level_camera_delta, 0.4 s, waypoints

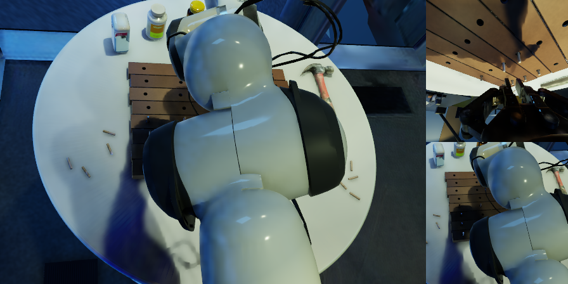R 292 769 526, 50 76 -40, 64 -1 77, 18. Camera 850, 19 85 49, 98 -21 0

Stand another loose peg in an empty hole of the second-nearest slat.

R573488464539515543500
